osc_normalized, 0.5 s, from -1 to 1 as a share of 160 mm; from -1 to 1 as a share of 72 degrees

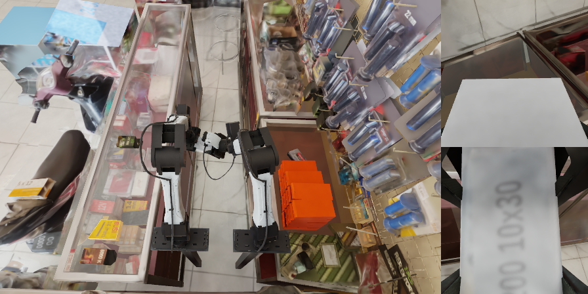R 420 67 144, 31 73 -61, 95 -20 24, 58. L 431 131 148, 20 -21 -96, 95 -20 24, 62. Camera -154 13 1119, 51 0 -86, 2 -100 2

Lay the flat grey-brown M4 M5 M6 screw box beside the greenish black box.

[-0.019, -0.030, 0.064, -0.002, -0.008, 0.004, -0.80, -0.009, 0.009, 0.009, 0.000, 0.001, 0.004, 0.13]
